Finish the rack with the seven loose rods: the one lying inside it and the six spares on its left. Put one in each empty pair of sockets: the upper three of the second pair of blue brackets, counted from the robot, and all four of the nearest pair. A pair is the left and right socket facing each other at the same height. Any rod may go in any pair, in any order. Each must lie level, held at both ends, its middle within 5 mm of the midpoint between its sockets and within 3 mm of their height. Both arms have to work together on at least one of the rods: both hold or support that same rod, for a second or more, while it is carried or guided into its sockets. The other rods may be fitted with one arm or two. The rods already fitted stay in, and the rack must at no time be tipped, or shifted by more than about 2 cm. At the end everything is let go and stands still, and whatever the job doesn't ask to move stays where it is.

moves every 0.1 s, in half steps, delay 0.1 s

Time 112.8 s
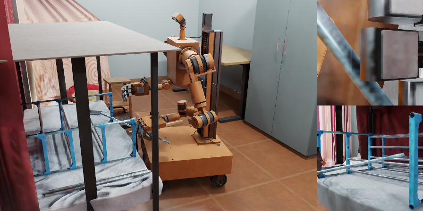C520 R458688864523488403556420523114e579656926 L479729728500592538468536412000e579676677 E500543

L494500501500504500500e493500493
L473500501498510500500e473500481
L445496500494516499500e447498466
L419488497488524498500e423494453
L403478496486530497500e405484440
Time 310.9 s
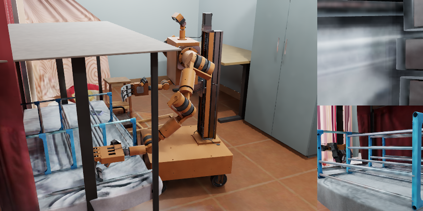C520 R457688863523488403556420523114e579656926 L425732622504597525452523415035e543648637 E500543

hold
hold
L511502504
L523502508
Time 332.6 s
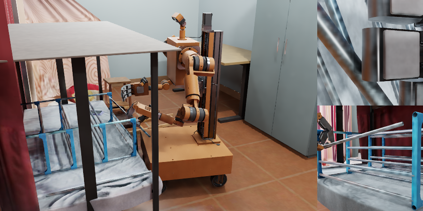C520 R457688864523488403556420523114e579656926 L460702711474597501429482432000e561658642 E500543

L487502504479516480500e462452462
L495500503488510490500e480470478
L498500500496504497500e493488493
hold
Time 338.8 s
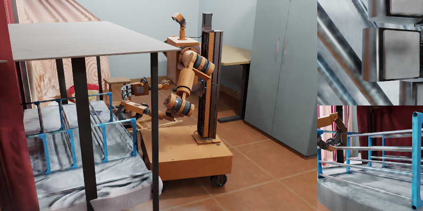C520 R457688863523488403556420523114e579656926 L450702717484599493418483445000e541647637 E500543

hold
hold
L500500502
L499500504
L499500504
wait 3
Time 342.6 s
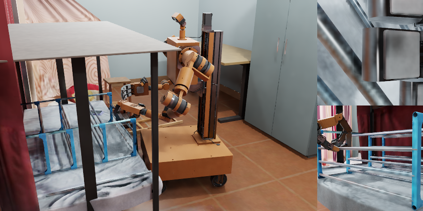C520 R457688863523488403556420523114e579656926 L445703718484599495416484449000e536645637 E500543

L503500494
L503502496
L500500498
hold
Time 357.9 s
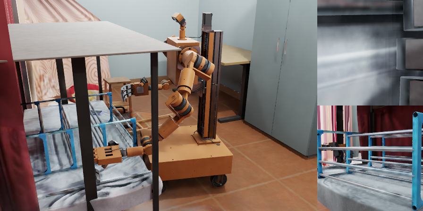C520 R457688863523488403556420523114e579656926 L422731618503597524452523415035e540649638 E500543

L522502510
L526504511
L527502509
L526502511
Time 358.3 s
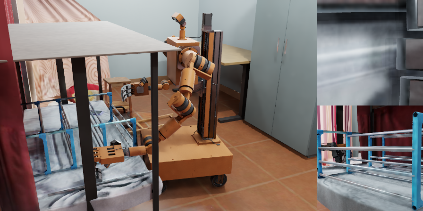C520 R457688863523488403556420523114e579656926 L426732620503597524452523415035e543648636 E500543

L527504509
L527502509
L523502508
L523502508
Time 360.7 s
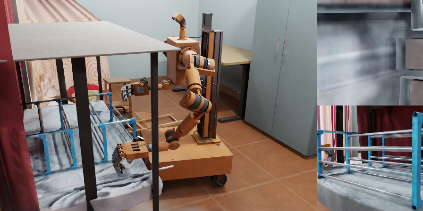C520 R457688863523488403556420523114e579656926 L457732633503597524452522415035e562639628 E500543

L527502509
L527502509
L523502508
L523500508
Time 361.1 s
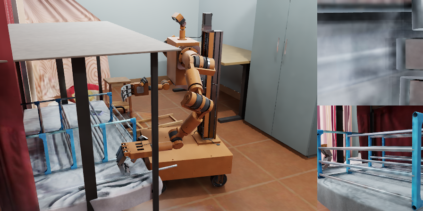C520 R457688863523488403556420523114e579656926 L462733635503597524452522415035e564638627 E500543

L525500509
L526502511
L526502511
L526502511
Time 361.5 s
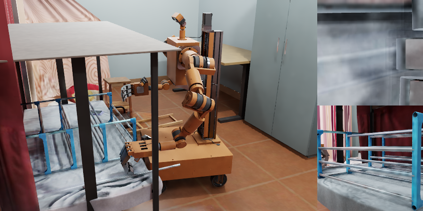C520 R457688863523488403556420523114e579656926 L468732638503597524452522415035e566637627 E500543

L527502509
L527502509
L523502508
L521502508
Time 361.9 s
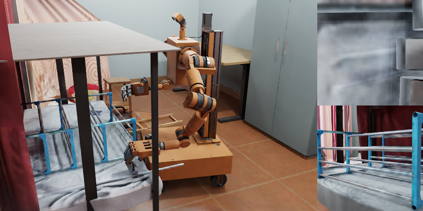C520 R457688864523488403556420523114e579656926 L473733640503597524452522415035e568636626 E500543

L519502508
L519502508
L517500507
L515500507
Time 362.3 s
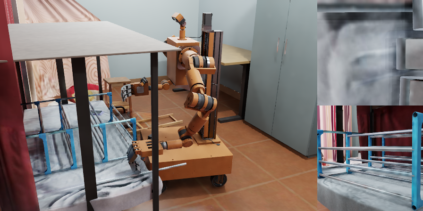C520 R457688864523488403556420523114e579656926 L477733641503597524452523415035e569636626 E500543

L513502505
L511502504
L509500504
L509500504
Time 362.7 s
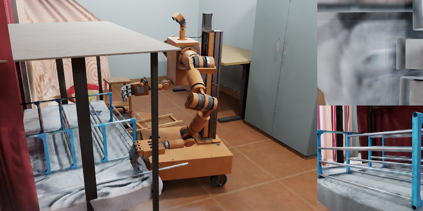C520 R457688864523488403556420523114e579656926 L479733642503597524452523415035e570636626 E500543

L510502502
L510502502
L507500503
L506502503
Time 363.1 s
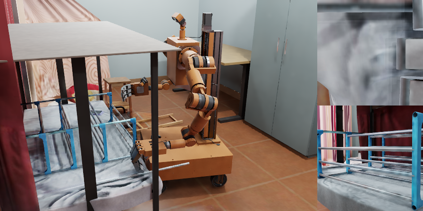C520 R457688864523488403556420523114e579656926 L481733643503597524452523415035e570635626 E500543

L506502501
L506500501
L506500501
L506502503
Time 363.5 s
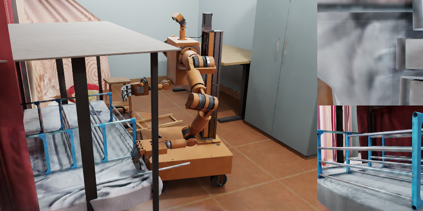C520 R457688864523488403556420523114e579656926 L482733644503597524452523415035e571635626 E500543

L506502503
L506500501
L504500501
L504502503
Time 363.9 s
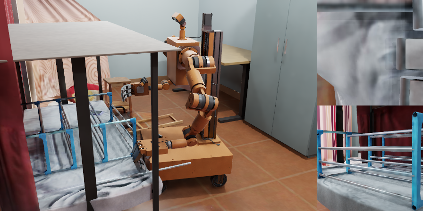C520 R457688864523488403556420523114e579656926 L483733644503597524452522415035e571635626 E500543

L506502503
L506500501
L506500501
hold
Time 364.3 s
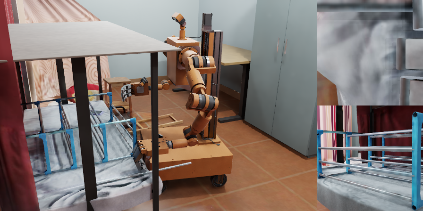C520 R457688864523488403556420523114e579656926 L484733644503597524452522415035e571635626 E500543

hold
hold
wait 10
L500470500
L500440500
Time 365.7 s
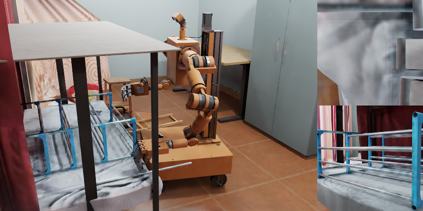C520 R457688864523488403556420523114e579656926 L485732645504597524452523415035e571634626 E500543

L507456505
L516482511
L520492514
L522494514
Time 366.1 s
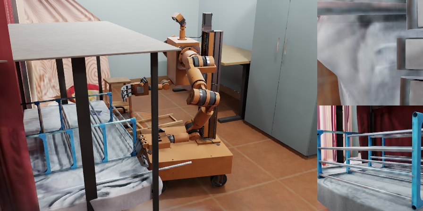C520 R457688864523488403556420523114e579656926 L487725646504597524452523415035e572628623 E500543

L522492514
L521492516
L521492516
L513494508
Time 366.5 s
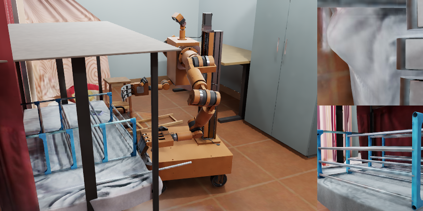C520 R457688864523488403556420523114e579656926 L492724650504597525452524416035e573627623 E500543

L513494508
L518494513
L521494516
L521492516
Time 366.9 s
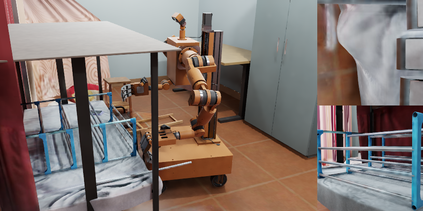C520 R457688864523488403556420523114e579656926 L495723653504597525452524416035e574627623 E500543

L521492516
L520492514
L518492513
L512494510
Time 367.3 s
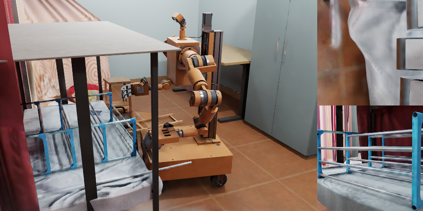C520 R457688864523488403556420523114e579656926 L500721656504597525452524416035e575627623 E500543

L513496508
L515496509
L514496511
L510496510e490502498
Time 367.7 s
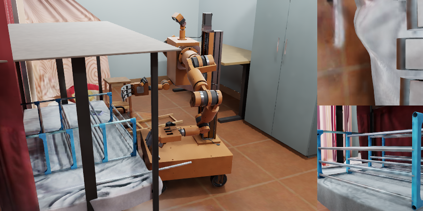C520 R457688864523488403556420523114e579656926 L503720658504597524452523416035e575627623 E500543

L509496508e488500498
L507494507
L507496505
L507498503
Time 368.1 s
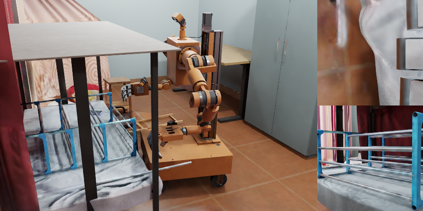C520 R457688863523488403556420523114e579656926 L505719660504597524452523415035e574627623 E500543

L507496505
L507496505
L506498503
L504498503
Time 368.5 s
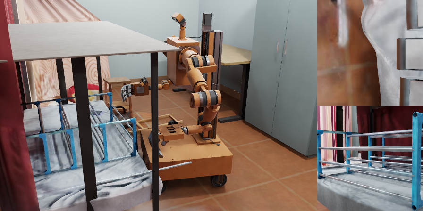C520 R457688863523488403556420523114e579656926 L507718661504597524452523415035e575627623 E500543

L504498503
L504498503
L504498503
L504498503e488502500
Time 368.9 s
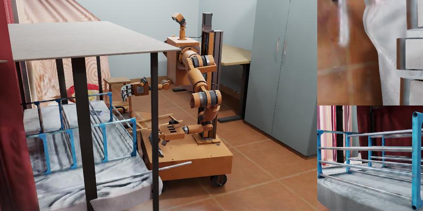C520 R457688864523488403556420523114e579656926 L508718662504597524452523415035e575627623 E500543

L504498503e486502499
L500496502
L502498502
L502500502
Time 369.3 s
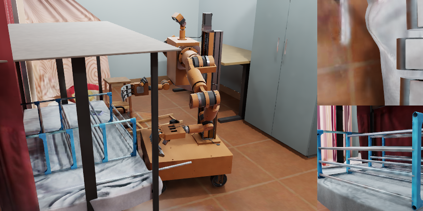C520 R457688863523488403556420523114e579656926 L509718663504597525452524416035e573627623 E500543

L504498503
L504498503
L504498503
hold
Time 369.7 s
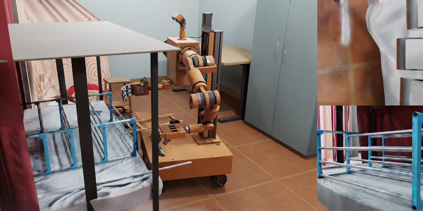C520 R457688863523488403556420523114e579656926 L509718663504597524452523415035e574627623 E500543

hold
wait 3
L490502488498494502500e499510504
L468508455491476506500e496532511
L447514413484454511500e491560525
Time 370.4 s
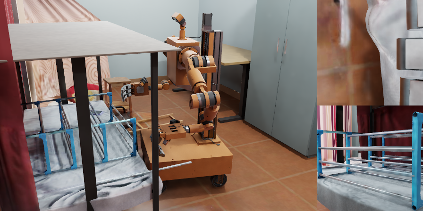C520 R457688863523488403556420523114e579656926 L508718661502597523455521413035e573630624 E500543

L448518386479436512500e485578536
L470526380480422507500e479590549
L501534394486414499500e473592558
L533542423492414490500e468584561
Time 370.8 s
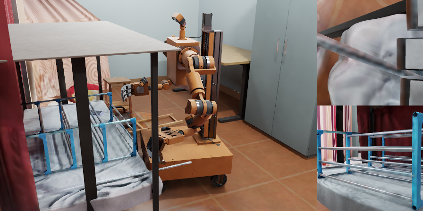C520 R457688863523488403556420523114e579656926 L500723637490599504503505400035e570645632 E500543

L552546459499424486500e467570559
L553540490505440485500e473552548
L534524504506464489500e482530529
L511510504503488496500e492510511
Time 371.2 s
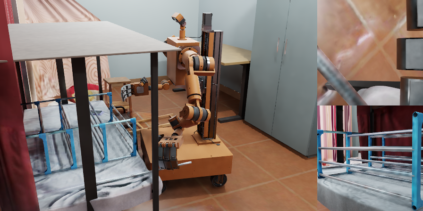C520 R457688863523488403556420523114e579656926 L510731629500600500551500414035e564659643 E500543

hold
hold
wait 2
L500504502
L500510502
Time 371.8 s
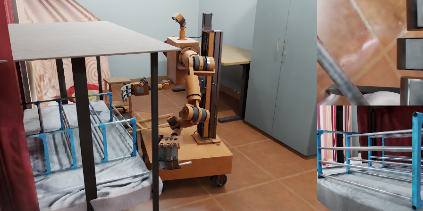C520 R457688863523488403556420523114e579656926 L511732629501600500554500416035e563660644 E500543

L500512502
L500510500
L500508500
L500508500e513508508
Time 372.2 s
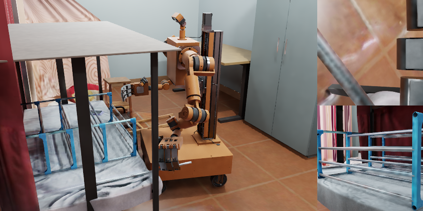C520 R457688863523488403556420523114e579656926 L511733629501600500554499416035e563661645 E500543

L500508502e515508509
L502506502
L500506500
L500506500
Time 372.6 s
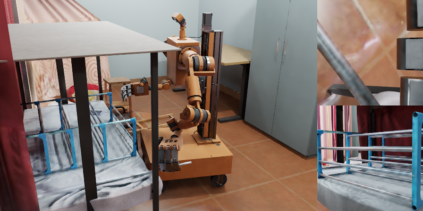C520 R457688863523488403556420523114e579656926 L511735629501600500554500416035e565662647 E500543

L500504500
L500504500
L500504500
L500506502
